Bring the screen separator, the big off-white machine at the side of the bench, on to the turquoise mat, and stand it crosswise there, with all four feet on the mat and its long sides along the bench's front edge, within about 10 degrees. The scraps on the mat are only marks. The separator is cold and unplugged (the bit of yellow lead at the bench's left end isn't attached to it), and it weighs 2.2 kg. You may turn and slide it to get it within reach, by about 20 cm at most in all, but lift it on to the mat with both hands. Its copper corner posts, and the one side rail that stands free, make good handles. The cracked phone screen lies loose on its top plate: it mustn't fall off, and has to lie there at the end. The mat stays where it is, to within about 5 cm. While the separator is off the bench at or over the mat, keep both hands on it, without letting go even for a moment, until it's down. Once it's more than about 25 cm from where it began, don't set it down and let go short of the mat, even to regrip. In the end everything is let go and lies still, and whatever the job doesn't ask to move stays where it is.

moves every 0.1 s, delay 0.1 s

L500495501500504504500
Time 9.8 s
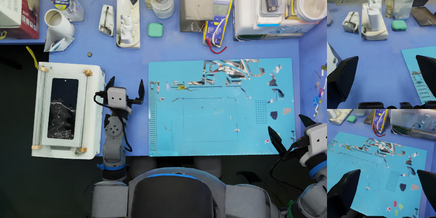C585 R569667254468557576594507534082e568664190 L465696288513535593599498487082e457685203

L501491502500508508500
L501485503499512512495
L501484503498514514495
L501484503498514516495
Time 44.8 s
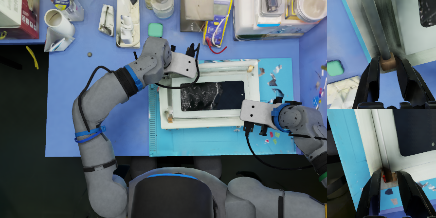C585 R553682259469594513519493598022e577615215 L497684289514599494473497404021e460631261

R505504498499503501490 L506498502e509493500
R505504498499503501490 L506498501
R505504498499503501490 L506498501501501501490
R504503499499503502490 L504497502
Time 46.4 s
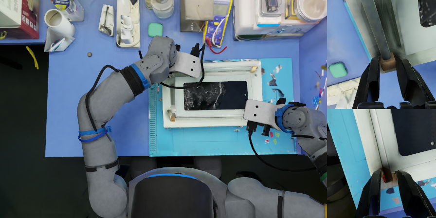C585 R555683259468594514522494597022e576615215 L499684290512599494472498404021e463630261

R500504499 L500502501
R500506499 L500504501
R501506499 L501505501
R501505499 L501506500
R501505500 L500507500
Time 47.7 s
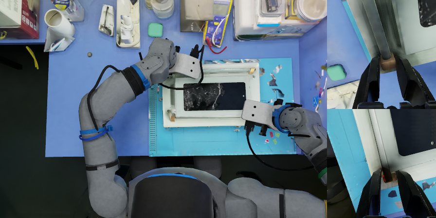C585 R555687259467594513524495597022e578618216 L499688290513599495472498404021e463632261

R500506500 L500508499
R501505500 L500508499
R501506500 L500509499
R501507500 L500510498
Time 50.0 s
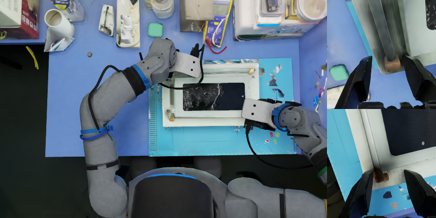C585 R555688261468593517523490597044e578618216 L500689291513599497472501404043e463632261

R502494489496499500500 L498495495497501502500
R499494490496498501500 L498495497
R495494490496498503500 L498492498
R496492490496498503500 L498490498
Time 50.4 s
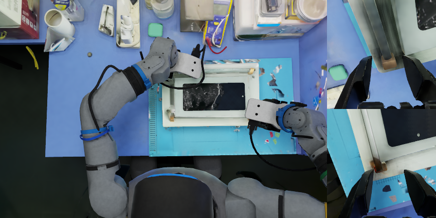C585 R558685261471594518524489597044e577615215 L500687290512599495471499404043e464631261

R497488491497498502500 L498486498
R496491491496498503500 L499489498
R496492490496498503506 L499489498499499500507
R497491490496498503506 L499488498499499500507
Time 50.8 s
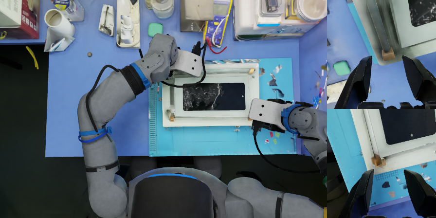C585 R558680260471594518523489597045e575612213 L499681290512599496470499404045e463628261

R498489490496499502500 L499486498
R498491490496499502511 L499488497498499500510
R498493490496499503511 L499491498498499500510
R497498491496498503506e502503496 L499496499498499500506
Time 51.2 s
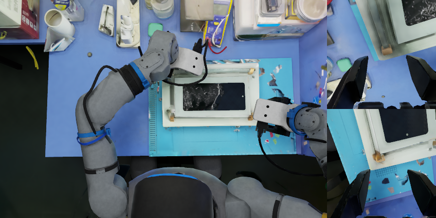C585 R559675259471594518523489597056e572609211 L499676290511599496471499404056e463626260

R496502492496499503500e504505497 L499499499
R497507491495499501500 L499501498
R498510488493499501500 L500501498
R496508490495498501500 L500502498
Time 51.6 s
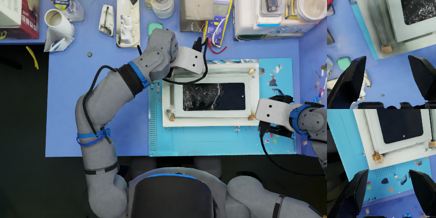C585 R559673260470593519524488596059e573609210 L499675290512599495471499404060e464625260

R496507491495498501500 L499502499
R497505493496498501500 L499502499
R499503497 L499502499
L499502499
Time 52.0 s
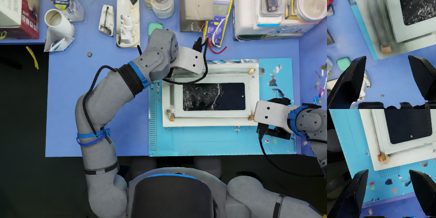C585 R558675258469594514522493597059e573609210 L499675290512599495471499404060e464625260

hold
hold
hold
hold
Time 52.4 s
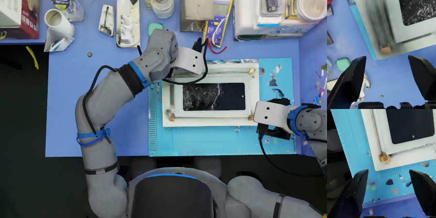C585 R558675257468594514522493597059e573610210 L499675290512599494471498404060e463625260

hold
hold
hold
hold
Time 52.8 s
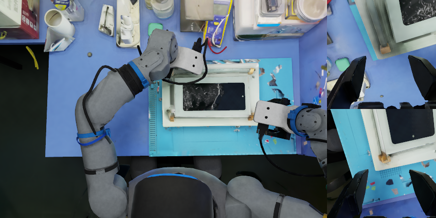C585 R559675257468594514522493597059e573610210 L499676290512599494471498404060e463625260

hold
hold
hold
hold
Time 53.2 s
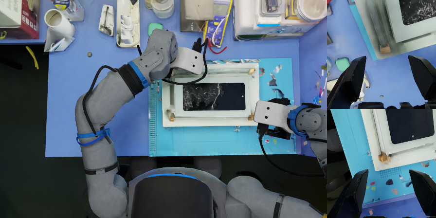C585 R559675258468594514522493597059e573610211 L499676290512599494471498404060e463625260

hold
hold
hold
hold
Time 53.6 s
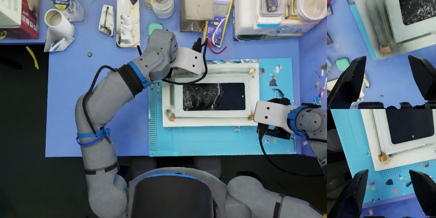C585 R559675258468594514522493597059e573610211 L499676290512599494471498404060e463625260

done
